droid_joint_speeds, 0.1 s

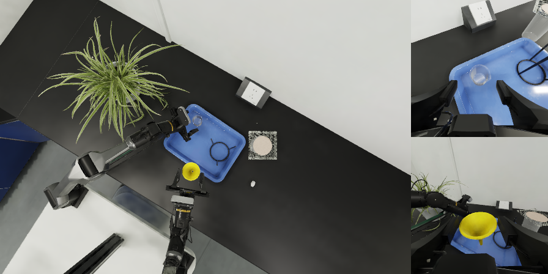R joints 21 87 -32 -1 -41 2, 381 -140 222, 92 37 -10, 37 -93 0, 68. L joints -27 144 -122 -9 31 10, 571 -10 73, 60 -36 -72, -52 -85 -1, 77. Camera 441 -170 1126, 10 6 -99, 52 -85 0

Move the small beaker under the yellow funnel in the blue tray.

[0.00, 0.00, 0.00, 0.00, 0.00, 0.00, 0.35, 0.01, 0.26, -0.42, -0.03, 0.20, 0.04, 0.21]
